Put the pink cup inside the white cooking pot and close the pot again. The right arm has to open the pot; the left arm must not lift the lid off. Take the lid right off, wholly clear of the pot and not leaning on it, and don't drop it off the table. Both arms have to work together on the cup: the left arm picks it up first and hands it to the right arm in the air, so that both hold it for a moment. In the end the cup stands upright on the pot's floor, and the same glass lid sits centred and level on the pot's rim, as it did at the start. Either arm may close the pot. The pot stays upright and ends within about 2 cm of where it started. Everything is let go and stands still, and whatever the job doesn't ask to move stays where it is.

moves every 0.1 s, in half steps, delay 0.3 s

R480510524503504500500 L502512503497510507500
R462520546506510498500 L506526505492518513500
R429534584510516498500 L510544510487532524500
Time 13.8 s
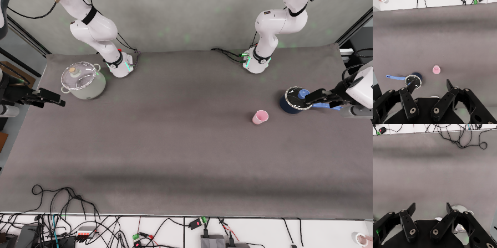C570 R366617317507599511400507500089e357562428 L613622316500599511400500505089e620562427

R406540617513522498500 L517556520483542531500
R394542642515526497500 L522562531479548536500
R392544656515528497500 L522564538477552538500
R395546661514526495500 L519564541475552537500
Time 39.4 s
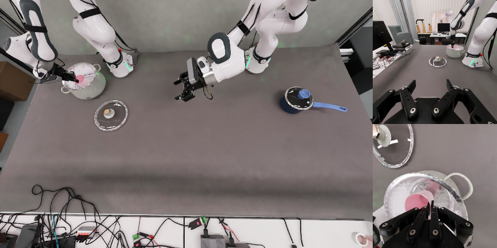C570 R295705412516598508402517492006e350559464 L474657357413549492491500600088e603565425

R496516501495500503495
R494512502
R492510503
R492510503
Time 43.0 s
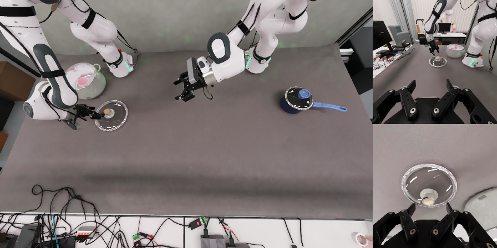C570 R347708354526588539417500556089e351568415 L474657357413550492491500600088e603565425

R519488485
R520490486
R520490486
R516490489
R513492494
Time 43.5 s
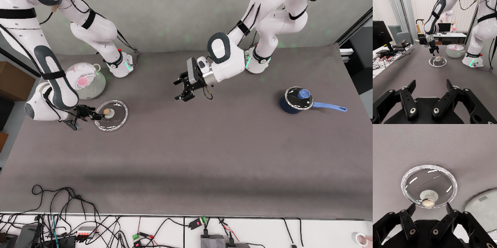C570 R347709353526588539417500556089e351568414 L474657357413550492491500600088e603565425

R507494500
R502498503
hold
hold
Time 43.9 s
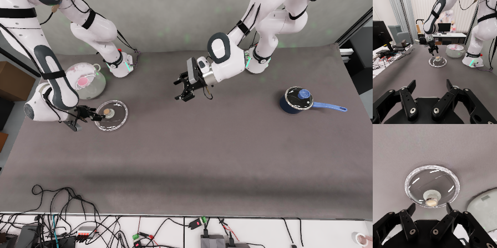C570 R349708352527588538418500557089e351568414 L474657357413550492491500600088e603565425

hold
hold
hold
R503516508
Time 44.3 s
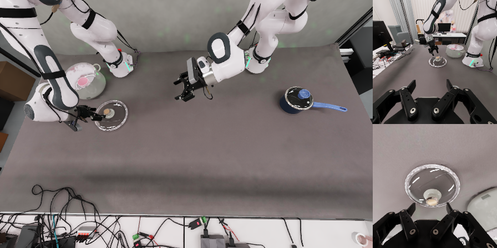C570 R349708352527588539418500557089e351568414 L474657357413550492491500600088e603565425

R507532517
R514550527
R517564532
R519562531
R518552526
R513532518494496499496
R507516510494496499500
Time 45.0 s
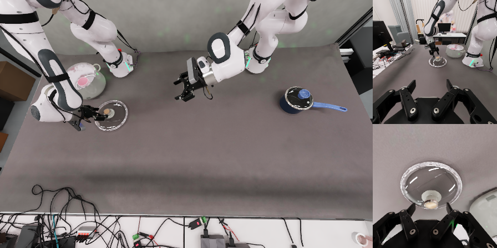C570 R351715356527587540419498559089e351570411 L474657357413550492491500600088e603565425

R505506507494496499488
R502502503494496499492
R502502503494496499482
R505504504494496499490
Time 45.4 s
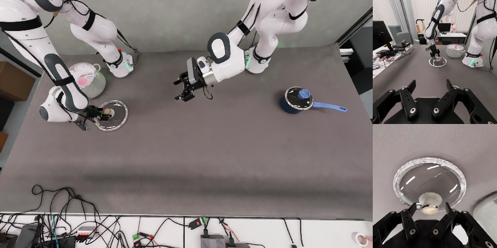C570 R352719357527587541419498559084e351571409 L474657357413550492491500600088e603565425

R503502505494496499460
R505500507494496499460
R503498505497498500460
R503496505497498500460
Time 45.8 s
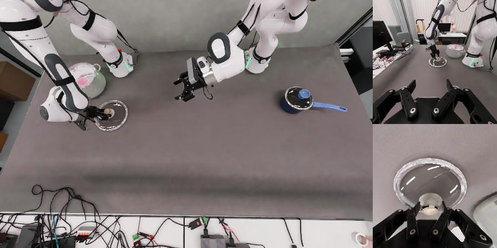C570 R352719357527588540419498559065e351571409 L474657357413550492491500600088e603565425

R503480505497498500460
R503464505497498500460
R502420503
R501378502
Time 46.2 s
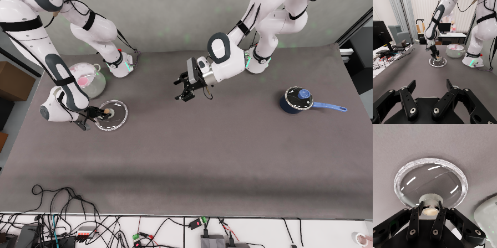C570 R352720357527588539419499558048e352571410 L474657357413550492491500600088e603565425

R500328503
R495294506
R479282519
R465282530500502507490
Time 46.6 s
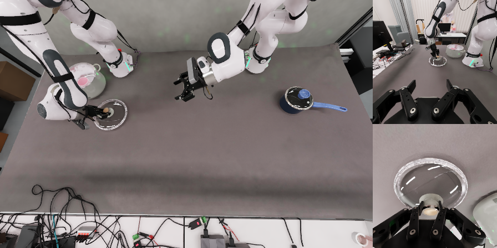C570 R354711357529588539418502557048e352567416 L474657357413550492491500600088e603565425

R430324568501502509490
R401366599503504508490
R378420629504506509490
R367458649505504507490
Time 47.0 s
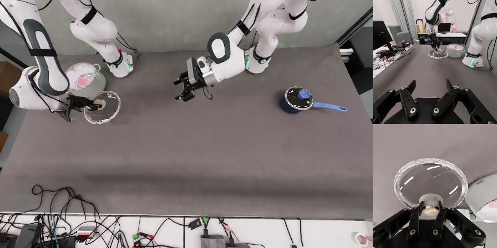C570 R353682360529588538417504556048e353561434 L474657357413550492491500600088e603565425

R368478658503502505490
R371482658
R374480656
R375476653
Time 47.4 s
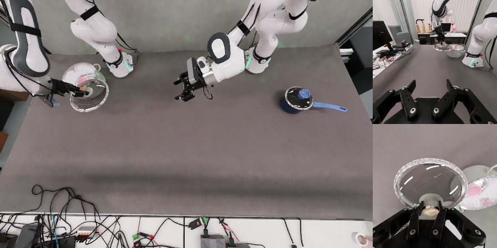C570 R335675378529588538418502557048e353558451 L474657357413550492491500600088e603565425

R375474653
R377472652
R391486634
R405498615
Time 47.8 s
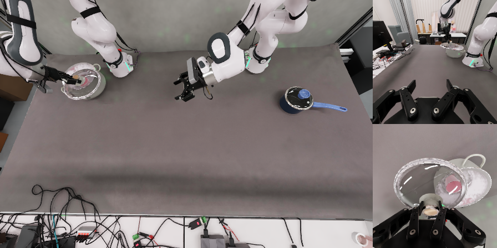C570 R319676397529588539418502557048e353559461 L474657357413550492491500600088e603565425

R434516577502500506490
R454528546503500508490
R468526525503498508490
R473520517506498508490
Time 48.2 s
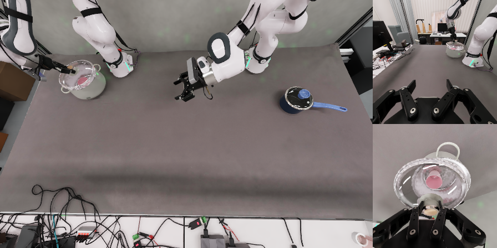C570 R304679417530588537419504558048e354559468 L474657357413550492491500600088e603565425

R471512515507498507490
R467506516509498506490
R466498514509500506490
R464492515509500506490
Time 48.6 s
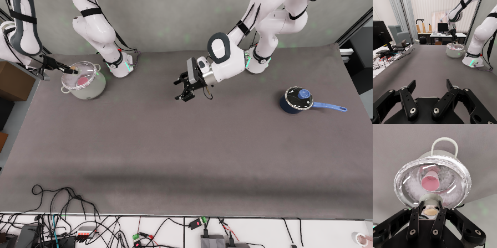C570 R305684418530589535419504558048e354560469 L474657357414550492491500600088e603565425

R463488514507500507490
R465488512507500507490
R466488514507500507490
R466488514507500507490
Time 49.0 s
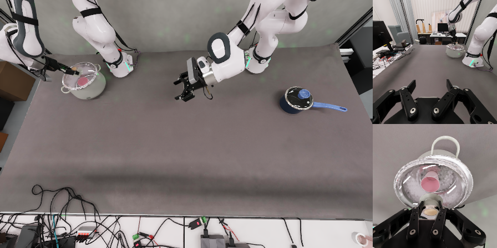C570 R305686418530589535418504558048e354559468 L474657357414550492491500600088e603565425

R469488512506500505490
R476488507505502504490
R485490503
R494494502
R501496502
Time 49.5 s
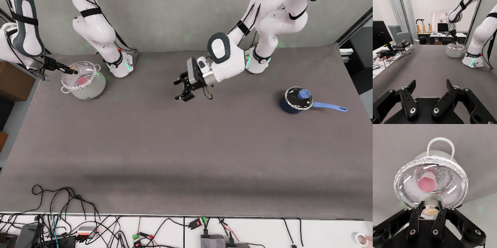C570 R301685420527589537418501557048e353559467 L474657357414550492491500600088e603565425

R504498502
R506498501
R504498499
R503498498
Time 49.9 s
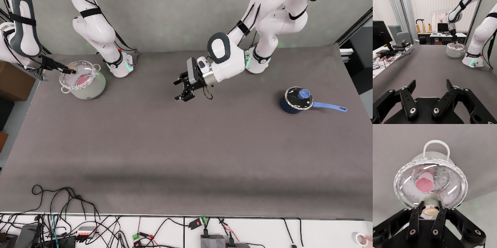C570 R300684420527588538418500558048e353559466 L474657357414550492491500600088e603565425

R503498498
R503498498
hold
hold
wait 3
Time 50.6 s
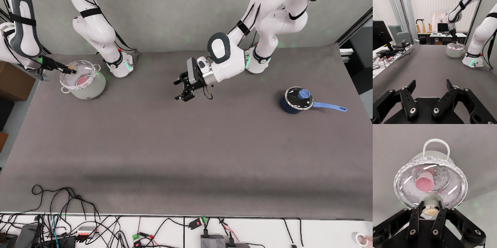C570 R300684420527588539418500558048e353559466 L474657357414550492491500600088e603565425

R502506499
R500510497
R499516496
R499520496
R499522496
R499524496
R498524497
R498524497
R498522497
R498522497
R499520496
R499520496
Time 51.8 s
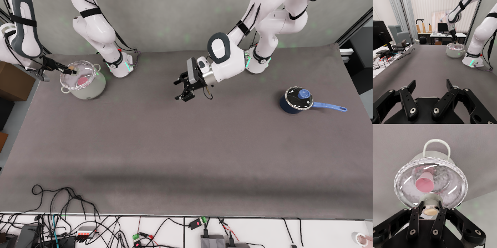C570 R300685420527588539418500558048e352559465 L474657357414550492491500600088e603565425

R500520497
R500520497
R500516497500500500540
R500512500500500500540
